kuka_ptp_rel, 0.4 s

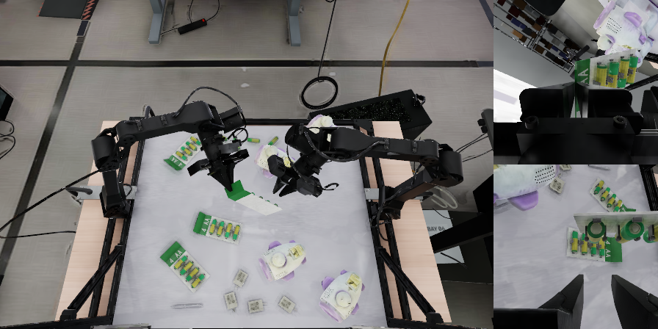R joints -13 85 73 -45 -30 -90, 0 -79 231, -39 58 -71, 19 81 55, 20. L joints 23 109 98 -75 73 50, -8 59 283, -87 -40 -28, 48 -68 -54, 1. Camera -287 16 1031, 42 0 -91, 1 -100 1

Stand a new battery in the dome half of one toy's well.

R: PTP_REL {A1 5.03, A2 -0.74, A3 -3.13, A4 6.47, A5 2.15, A6 4.14}
R: GRIP(18.6)
L: PTP_REL {A1 0.00, A2 -0.01, A3 0.00, A4 0.03, A5 0.00, A6 0.05}
L: GRIP(0.0)
